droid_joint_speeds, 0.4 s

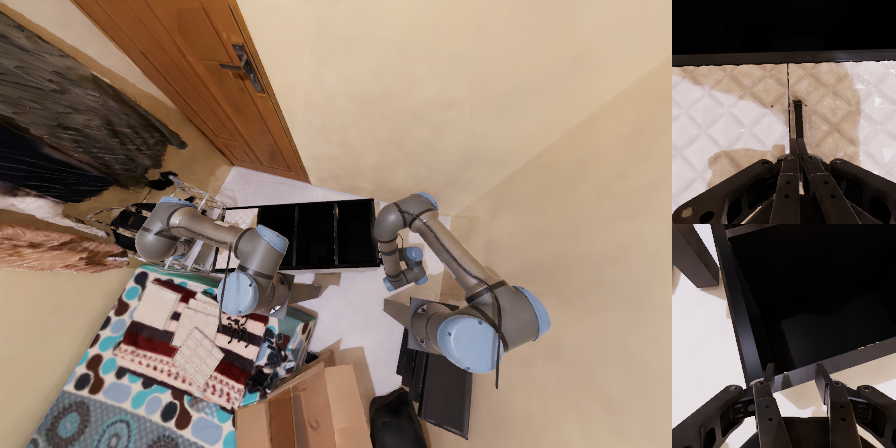R joints -58 -199 -107 55 115 -49, 299 -142 363, 2 50 -86, 99 -10 -3, 44. L joints -9 -183 -51 -60 81 161, 272 899 391, 8 -43 -90, -98 -19 0, 2. Camera 71 -20 1598, 31 15 -94, 18 -98 -10

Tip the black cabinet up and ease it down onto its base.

[0.16, 0.00, -0.05, 0.06, -0.01, -0.01, 0.88, 0.02, -0.10, 0.13, -0.04, 0.00, 0.00, 0.55]
